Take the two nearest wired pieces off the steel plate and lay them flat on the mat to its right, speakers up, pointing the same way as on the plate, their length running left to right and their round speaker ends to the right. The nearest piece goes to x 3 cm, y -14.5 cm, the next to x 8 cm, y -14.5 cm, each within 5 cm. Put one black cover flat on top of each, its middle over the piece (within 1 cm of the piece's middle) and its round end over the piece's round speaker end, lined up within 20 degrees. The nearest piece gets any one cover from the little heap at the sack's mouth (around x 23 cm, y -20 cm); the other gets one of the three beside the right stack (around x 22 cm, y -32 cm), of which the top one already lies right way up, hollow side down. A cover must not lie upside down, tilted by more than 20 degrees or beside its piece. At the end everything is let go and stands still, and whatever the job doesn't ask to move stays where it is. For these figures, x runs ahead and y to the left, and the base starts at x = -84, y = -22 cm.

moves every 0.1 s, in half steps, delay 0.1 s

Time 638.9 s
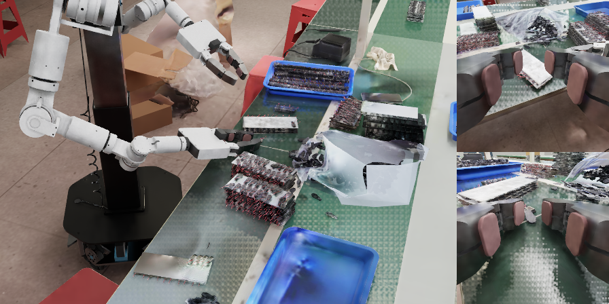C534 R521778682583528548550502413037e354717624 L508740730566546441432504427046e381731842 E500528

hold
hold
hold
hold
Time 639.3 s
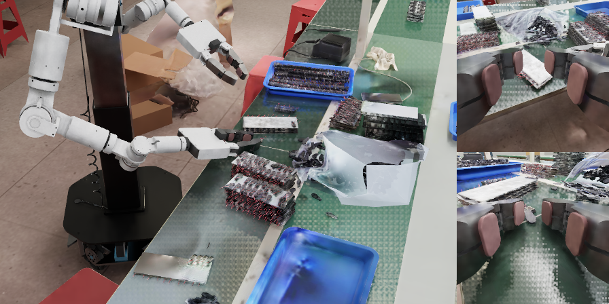C534 R521778682583528548550502413037e354717624 L508740730566546441432504427045e381731842 E500528

hold
hold
hold
hold
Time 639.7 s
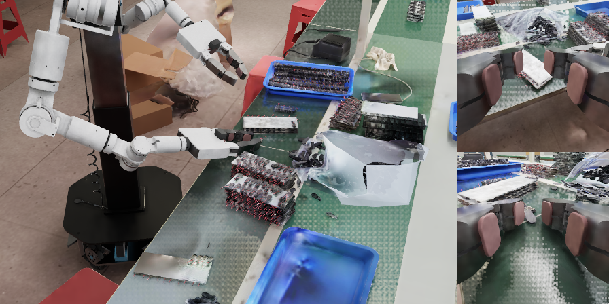C534 R521778682583528548550502413037e354717624 L508740730566546441432504427045e381731842 E500528

hold
hold
hold
hold
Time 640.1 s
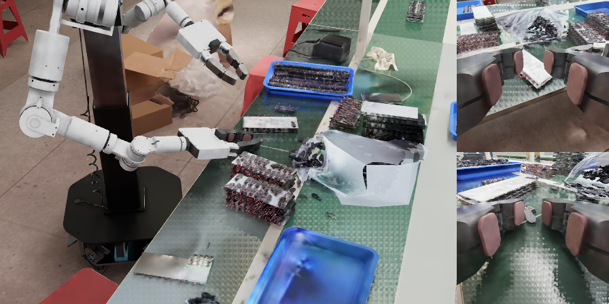C534 R521778682583528548550502413037e354717624 L508740730566546441432504427045e381731842 E500528

hold
hold
hold
hold
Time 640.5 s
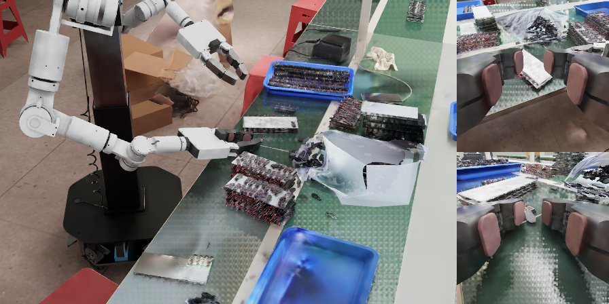C534 R521778682583528548550502413037e354717624 L508740730566546441432504427045e381731842 E500528

hold
hold
hold
hold
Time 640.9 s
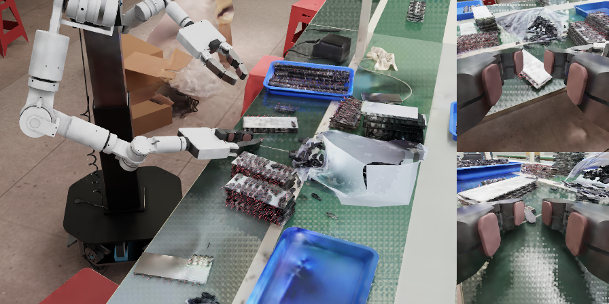C534 R521778682583528548550502413037e354717624 L508740730566546441432504427045e381731842 E500528

hold
R500500502
R501500504
R502500502500502500484
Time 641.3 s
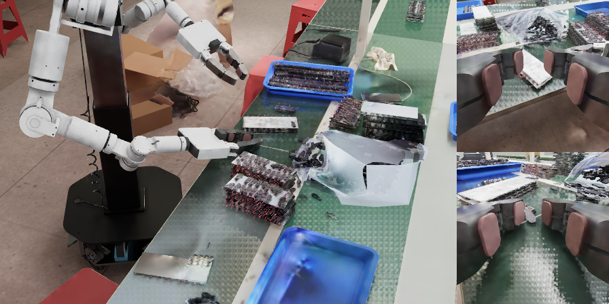C534 R521777682583528548550503413037e354717625 L508740730566546441432504427046e381731842 E500528

R502498500500502500484
R500500500
hold
hold
